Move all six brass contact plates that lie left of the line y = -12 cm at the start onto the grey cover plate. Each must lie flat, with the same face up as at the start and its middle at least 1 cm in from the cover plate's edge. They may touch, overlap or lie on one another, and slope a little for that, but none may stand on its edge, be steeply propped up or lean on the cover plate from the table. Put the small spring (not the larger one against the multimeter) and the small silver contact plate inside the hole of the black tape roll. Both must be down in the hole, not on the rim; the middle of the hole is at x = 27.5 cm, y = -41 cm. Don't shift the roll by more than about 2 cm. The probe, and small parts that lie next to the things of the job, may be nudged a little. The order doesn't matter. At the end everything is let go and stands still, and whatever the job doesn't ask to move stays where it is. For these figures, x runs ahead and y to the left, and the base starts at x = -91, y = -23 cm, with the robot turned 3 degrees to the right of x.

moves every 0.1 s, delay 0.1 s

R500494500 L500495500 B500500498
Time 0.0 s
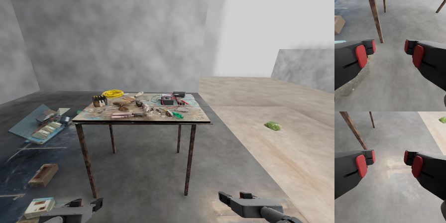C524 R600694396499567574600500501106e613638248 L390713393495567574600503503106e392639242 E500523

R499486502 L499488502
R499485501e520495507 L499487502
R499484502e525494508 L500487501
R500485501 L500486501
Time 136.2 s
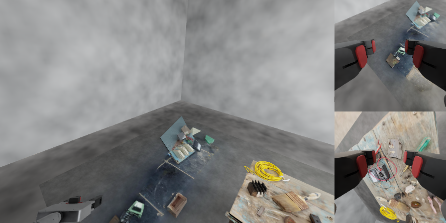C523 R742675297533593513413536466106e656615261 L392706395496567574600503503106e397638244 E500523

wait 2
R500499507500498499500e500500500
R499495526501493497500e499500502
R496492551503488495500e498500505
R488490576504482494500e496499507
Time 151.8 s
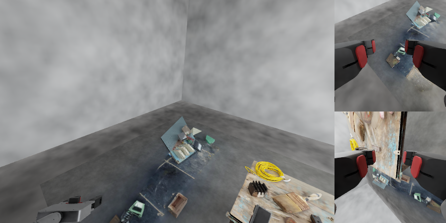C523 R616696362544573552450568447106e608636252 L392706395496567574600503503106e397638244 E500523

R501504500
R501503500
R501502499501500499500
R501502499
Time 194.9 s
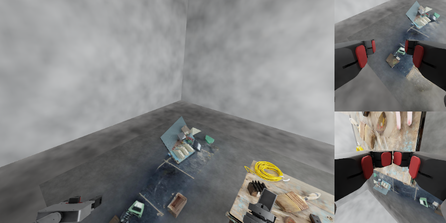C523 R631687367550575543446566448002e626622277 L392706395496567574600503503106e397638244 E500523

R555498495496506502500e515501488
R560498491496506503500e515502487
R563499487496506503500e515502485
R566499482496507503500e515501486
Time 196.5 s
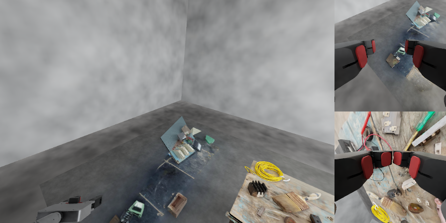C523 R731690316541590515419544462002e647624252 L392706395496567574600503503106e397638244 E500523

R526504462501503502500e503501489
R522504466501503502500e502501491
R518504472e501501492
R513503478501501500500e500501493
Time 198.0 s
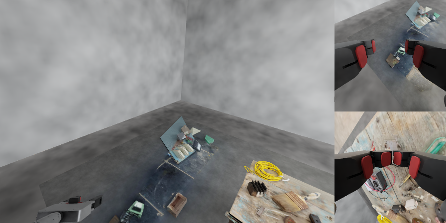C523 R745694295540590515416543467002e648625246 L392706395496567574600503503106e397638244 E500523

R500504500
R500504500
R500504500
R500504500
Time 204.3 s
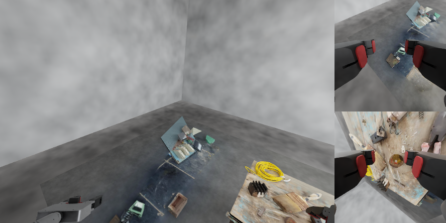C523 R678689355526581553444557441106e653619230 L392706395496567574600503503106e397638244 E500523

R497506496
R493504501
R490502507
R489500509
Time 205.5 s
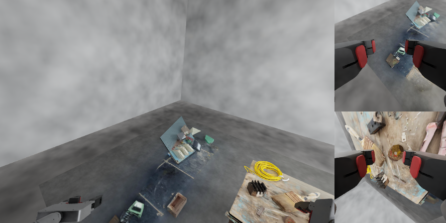C523 R668689363527580553444558441106e648623239 L392706395496567574600503503106e397638244 E500523

R490501508
R489501508
R489500509
R489500509
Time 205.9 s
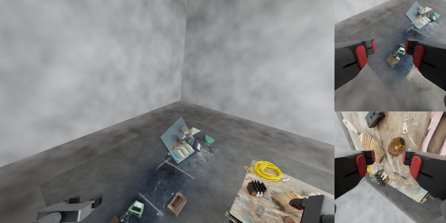C523 R664689367527580553444558441106e646624243 L392706395496567574600503503106e397638244 E500523

R489500509
R489500508500496500500
R488501508500491500500
R488501507500489501500
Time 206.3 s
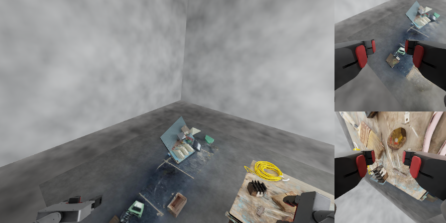C523 R659689370523580555449558437106e646624246 L392706395496567574600503503106e397638244 E500523

R492500504500493501500
R492501503500492500500
R489501505500488500500
R493501503500492501500
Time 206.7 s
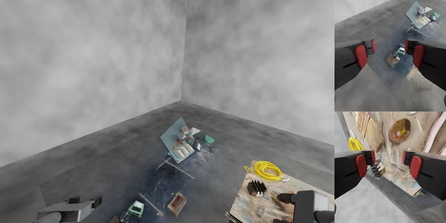C523 R655689372516580558457558431106e649622244 L392706395496567574600503503106e397638244 E500523

R493500503500492501500
R489500504500488500500
R486501504500486500500
R486500504500486500500
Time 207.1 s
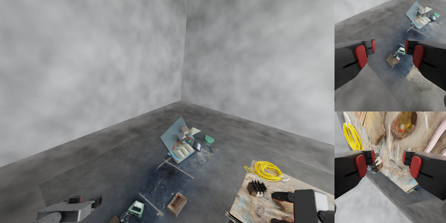C523 R652689374506580560469558425106e654619242 L392706395496567574600503503106e397638244 E500523

R490500502500490501500
R490500502500489501500
R487500502500486500500
R490500501500491500500
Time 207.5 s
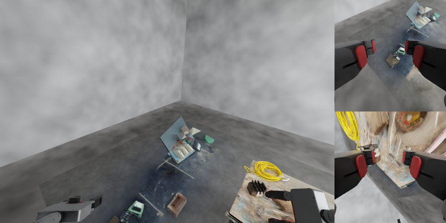C523 R646689376493580559486558420106e659614242 L392706395496567574600503503106e397638244 E500523

R490500500500491500500
R487501500500487500500
R491500500499491501500
R492499499499491501500
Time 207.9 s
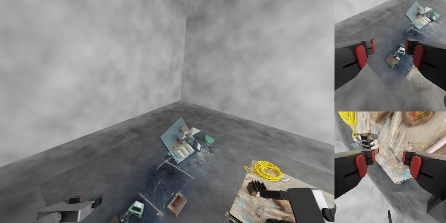C523 R642690376485580558497558419106e661611243 L392706395496567574600503503106e397638244 E500523

R487500497500487500500
R490500498500492501500
R494500498500495501500
R493500497500493500500
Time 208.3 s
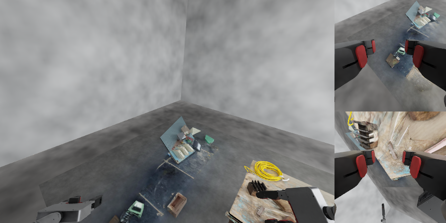C523 R638690375476580555509558419106e663609245 L392706395496567574600503503106e397638244 E500523

R496497498500496500500
R499495500
R500493501
R500492500
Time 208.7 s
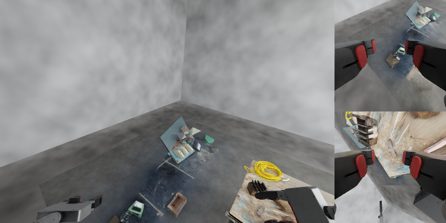C523 R637689374474581553512557419106e664608246 L392706395496567574600503503106e397638244 E500523

R502495500500504500500
R504499500500508500500
R505500499500510500500
R504500499500510500500
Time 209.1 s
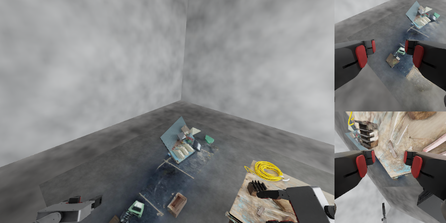C523 R638688374479581555505557418106e664608244 L392706395496567574600503503106e397638244 E500523

R504500500500510500500
R504500500500510500500
R505500500500509499500
R505500500500510499500
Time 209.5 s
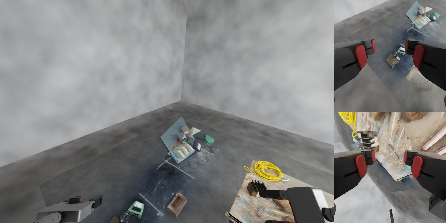C523 R640687374487580558492557419106e661611242 L392706395496567574600503503106e397638244 E500523

R504499500500510500500
R504500499500510500500
R504500500500510500500
R504500500500509500500
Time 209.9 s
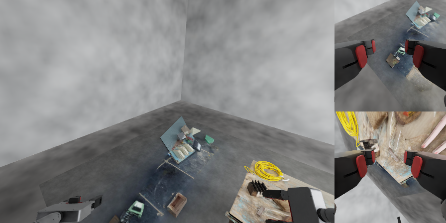C523 R642687374497581559480557421106e658615242 L392706395496567574600503503106e397638244 E500523

R504499500500509500500
R504499500500510500500
R504499500500510500500
R504499500500510500500
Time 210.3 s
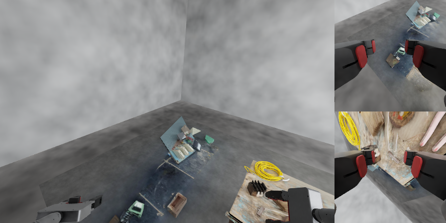C523 R644687373505581559468557424106e653619244 L392706395496567574600503503106e397638244 E500523

R504500500500510500500
R504499500500510500500
R504499500500510500500
R504499500500510499500
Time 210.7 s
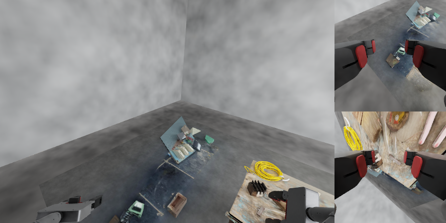C523 R646687373514581557457557430106e648622248 L392706395496567574600503503106e397638244 E500523

R504499500500510499500
R503499501500510500500
R504499501500510500500
R504499500500510500500
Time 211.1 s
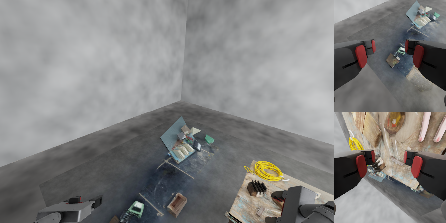C523 R647686373524581554446557438106e641625254 L392706395496567574600503503106e397638244 E500523

R504499500500510500500
R504499500500509500500
R504499500500509500500
R504499500501510500500
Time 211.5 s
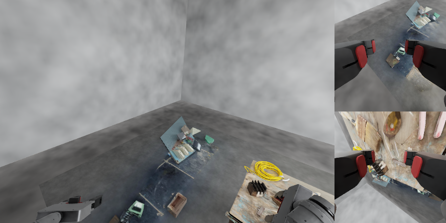C523 R649686373530581550439557445106e636627259 L392706395496567574600503503106e397638244 E500523

R503499501501510500500
R503499501500510500500
R503499500500510500500
R503499500500509500500
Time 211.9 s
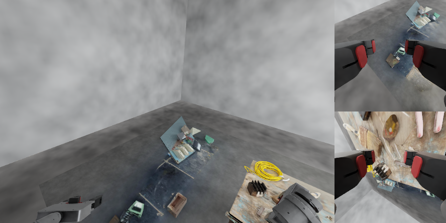C523 R651686373539581545430557457106e630627266 L392706395496567574600503503106e397638244 E500523

R502499500500505500500
R502499500500506500500
R503500500500508500500
R502499501500506500500
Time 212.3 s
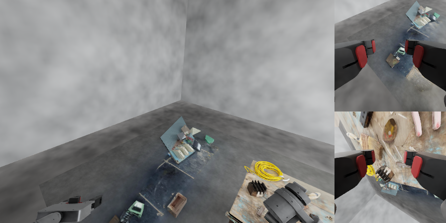C523 R652686373543581541427557464106e626627270 L392706395496567574600503503106e397638244 E500523

R502499501500506500500
R503499500500508500500
R502499500500506500500
R502499501500506500500
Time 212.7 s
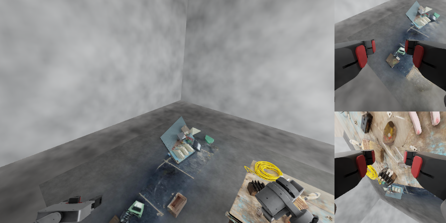C523 R653686373546581536423557471106e623626275 L392706395496567574600503503106e397638244 E500523

R503499501500508500500
R502499501500506500500
R502499500500506500500
R503500500500508500500
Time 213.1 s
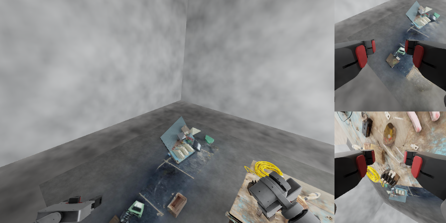C523 R654686373550581531421557479106e619624279 L392706395496567574600503503106e397638244 E500523

R502499501501506500500
hold
hold
hold
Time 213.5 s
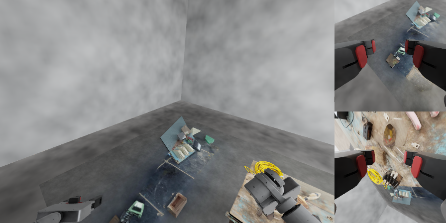C523 R655686373552580529420558484106e617623282 L392706395496567574600503503106e397638244 E500523

hold
R501502494500505500500
R503503489500510500500
R503503488500511500500
R502501493500507500500
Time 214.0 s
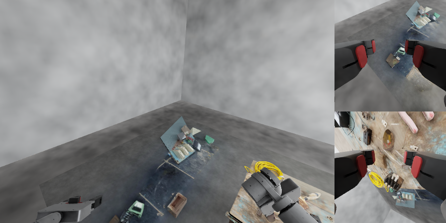C523 R656687370554580524419557492106e615622283 L392706395496567574600503503106e397638244 E500523

R502502493500506500500
R503503491500508500500
R501504495500505500500
R500505499
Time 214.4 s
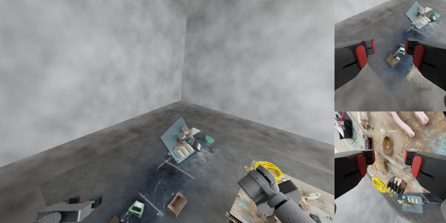C523 R657688366557581518418557500106e612621285 L392706395496567574600503503106e397638244 E500523

R497506499
R495506499
R491503500500494500500
R487501500500488500500
